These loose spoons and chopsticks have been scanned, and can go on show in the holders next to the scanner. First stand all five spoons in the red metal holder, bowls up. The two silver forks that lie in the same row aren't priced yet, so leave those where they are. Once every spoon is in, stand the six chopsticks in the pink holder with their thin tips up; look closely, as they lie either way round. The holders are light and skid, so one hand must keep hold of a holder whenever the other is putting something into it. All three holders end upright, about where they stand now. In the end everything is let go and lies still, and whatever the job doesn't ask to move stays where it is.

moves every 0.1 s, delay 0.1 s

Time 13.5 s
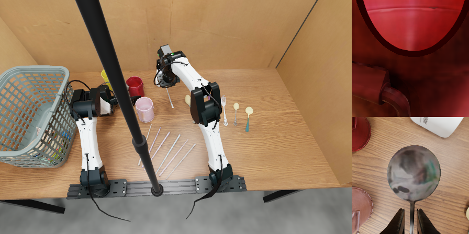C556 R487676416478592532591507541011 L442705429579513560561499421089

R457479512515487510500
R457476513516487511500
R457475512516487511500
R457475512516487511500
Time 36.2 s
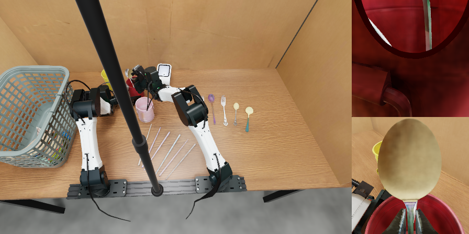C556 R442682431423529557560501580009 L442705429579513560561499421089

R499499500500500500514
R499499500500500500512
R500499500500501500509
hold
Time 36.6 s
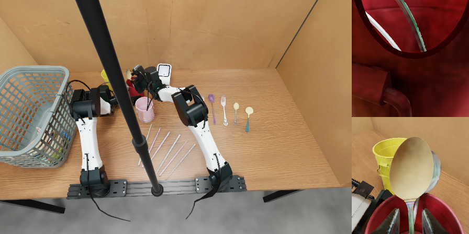C556 R442682431423529557560501580020 L442705429579513560561499421089

hold
hold
R502492499
R504485497499500499500
R515475491497501497500
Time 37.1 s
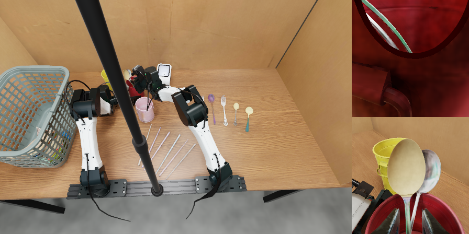C556 R442682431423530557560501580020 L442705429579513560561499421089

R526463484496502496500
R535461483495504496505
R542460488496506496505
R541465494497507497500
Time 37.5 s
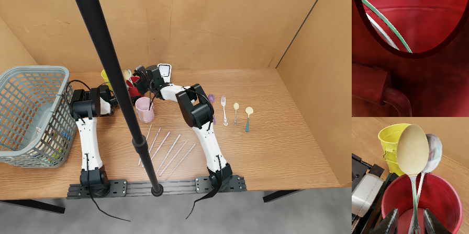C556 R450678424427543554562506578025 L442705429579513560561499421089

R543476497495508497500
R545486496493510496500
R545490496492510496500
R546488498493512496508
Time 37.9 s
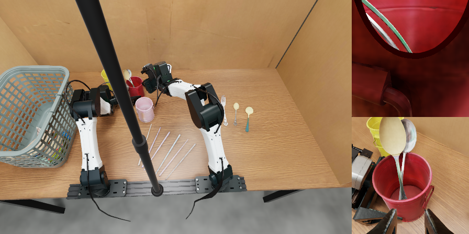C556 R462678422433552553566509574025 L442705429579513560561499421089

R547486498492512496508
R546485498493512496500
R547486499493513496500
R548488498492513496500
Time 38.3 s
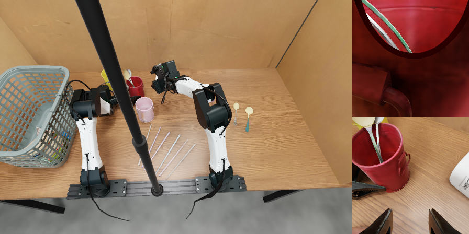C556 R477680420444565552575513565032 L442705429579513560561499421089

R546489497492513496500
R547489498493513496506
R547488498493513495506
R545487498493512495500
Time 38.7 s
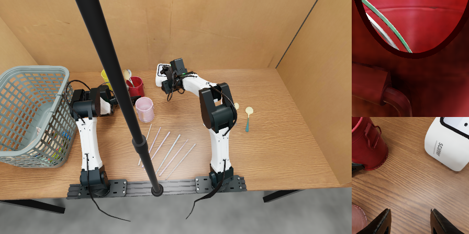C556 R491684418455576547583515554038 L442705429579513560561499421089

R545485500494512495500
R545481503496512495500
R543477506497512496500
R544476507497512495500
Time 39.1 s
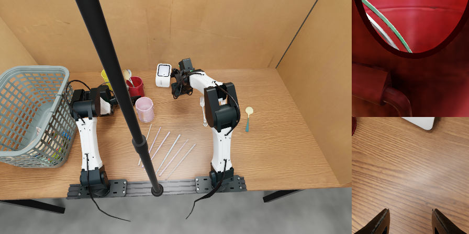C556 R504688415465586538588516544038 L442705429579513560561499421089

R545478507497512495500
R543482507497512495500
R544488505495512494500
R546492504494512493500
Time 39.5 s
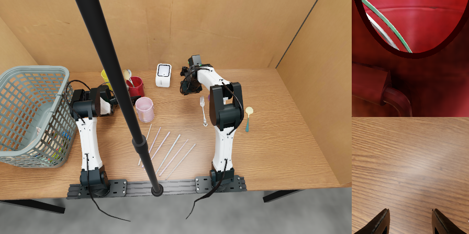C556 R517687414474591533593514533038 L442705429579513560561499421089

R544496505493511493500
R546500504492511493500
R547501503492511492500
R546500503493511492500
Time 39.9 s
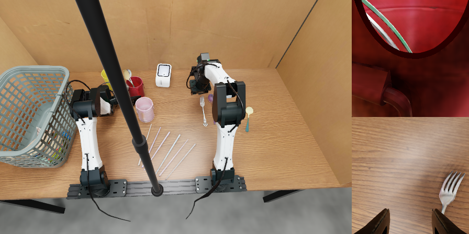C556 R531688412484596523597511521038 L442705429579513560561499421089

R542498503494510492500
R536497504495508493500
R531497504496507494500
R526496505498506495500
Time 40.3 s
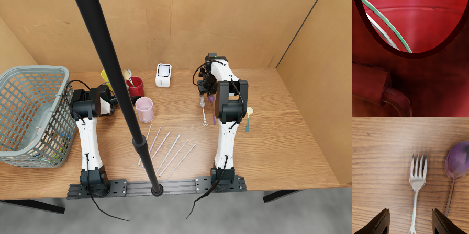C556 R542690411492599514599507512038 L442705429579513560561499421089

R523496504498505495500
R519495504499505496500
R518495504499504496500
R517495504499504496500
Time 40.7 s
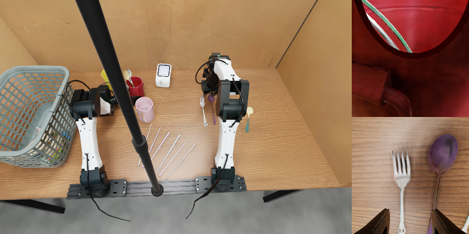C556 R547691411495599510600504508038 L442705429579513560561499421089

R517495504500504496500
R517495504500504496500
R516495503500504497500
R513495504500504497500
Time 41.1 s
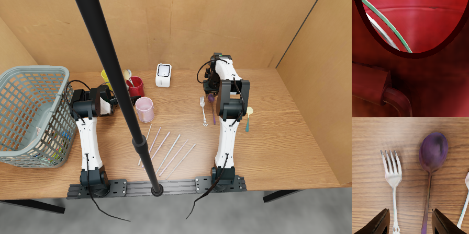C556 R550691411497600508600503506038 L442705429579513560561499421089

R510494504501503498500
R508494504501502498500
R508493504501502498500
R508493504502502498500
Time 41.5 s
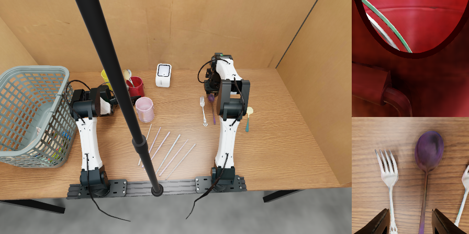C556 R551691411497600507600502505038 L442705429579513560561499421089

R508494505502502498500
R506495503501502498500
R504496502
R502498501
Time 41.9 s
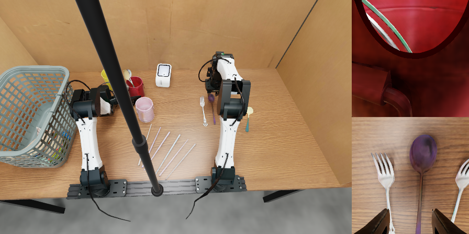C556 R552690412499600508600501504038 L442705429579513560561499421089

hold
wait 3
R502508499499501500500
R504516498497501500500
R507530495494501500500
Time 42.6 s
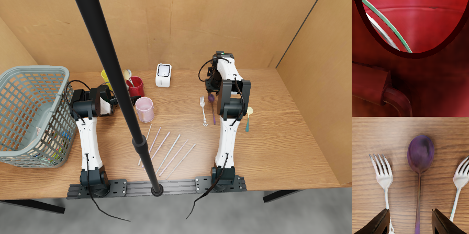C556 R553691412500600507600500502038 L442705429579513560561499421089

R507538494493501500500
R507539492493501500500
R504530490494500500500
R502525491495500500500
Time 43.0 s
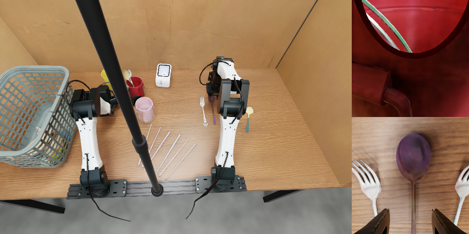C556 R556699412500600503600500501038 L442705429579513560561499421089

R500523492497499500500
R500524492497499501500
R500523490496499501500
R500520490496499501500
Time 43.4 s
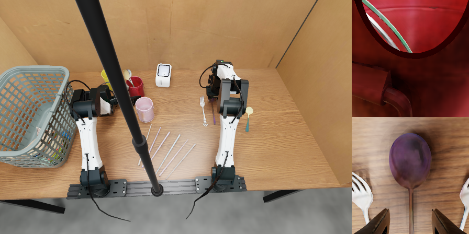C556 R556704412500600502600500500038 L442705429579513560561499421089

R499518491496499501500
R499518492496499501500
R499518492497499501500
R498518492
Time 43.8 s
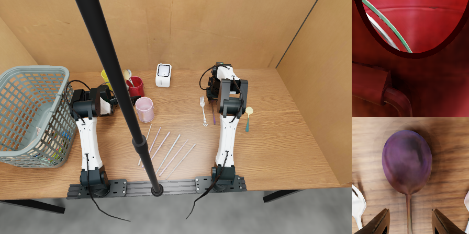C556 R557708412500600501600500500038 L442705429579513560561499421089

R498514491497499501500
R498511491497499501500
R498510492497499500500
R498509492497499501500
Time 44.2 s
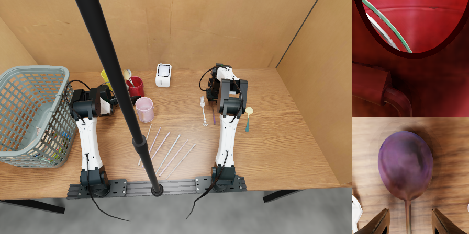C556 R557710412500600501600500500038 L442705429579513560561499421089

R498509492497499501500
R498509492
R498507493
R498505496
R498503497
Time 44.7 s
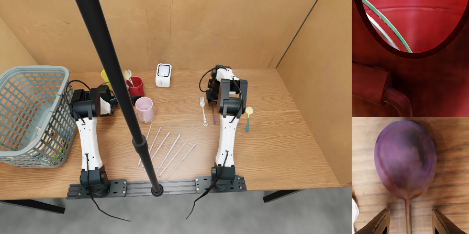C556 R557711411500600500600500500038 L442705429579513560561499421089

R498503497
R498503497
R498503497
R498503497
R498504497
R498504497
R498503497
R498503497
R499504497
R499503497499499500462
R499503497499499500462
R498503496499499501488
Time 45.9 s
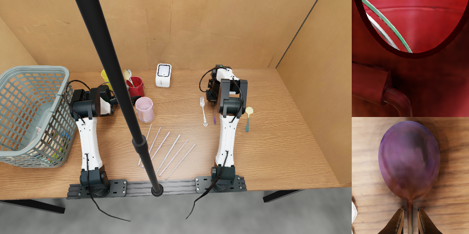C556 R557711411501600500600499500010 L442705429579513560561499421089

R498503496499499501493
R498503496499499501493
R498503496498499501493
R498498496
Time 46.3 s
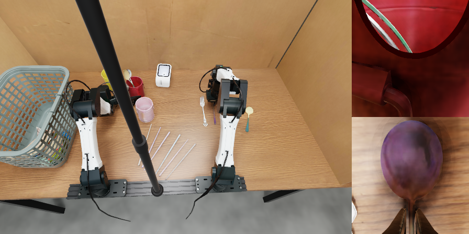C556 R557711411501600500600499500008 L442705429579513560561499421089

R498492497
R498479499
R498466501
R499447509504500500493
R500432517508500500493
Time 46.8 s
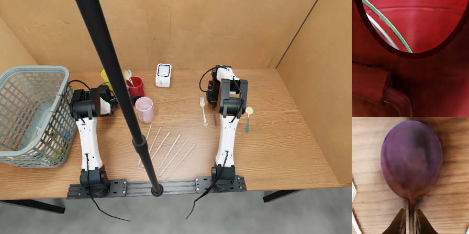C556 R557707406501600491600500500008 L442705429579513560561499421089

R500443518509500500493
R500459518510500499493
R500472513508500500493
R500475511508500500493
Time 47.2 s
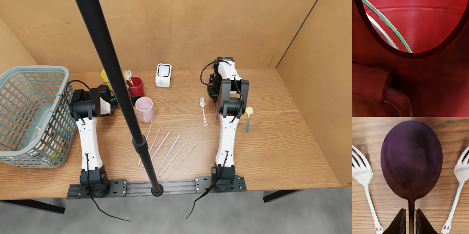C556 R557699408501600492600499500008 L442705429579513560561499421089

R500475512508500500493
R499475511508500500493
R499477510507500500493
R499482506506500500493
